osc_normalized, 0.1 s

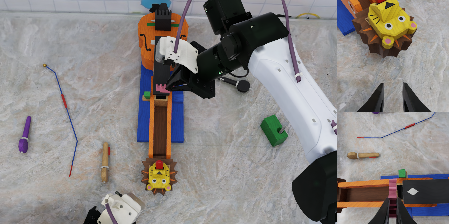R 399 -10 201, 1 68 -73, 100 -3 -2, 8. L 164 64 91, 64 -50 -58, -62 -79 -1, 19. Camera 1 8 841, 47 -2 -88, 1 -100 2

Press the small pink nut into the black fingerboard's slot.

[-0.007, -0.005, -0.047, -0.006, 0.018, -0.005, 1.00, 0.000, 0.000, 0.000, 0.000, 0.000, 0.000, 0.58]
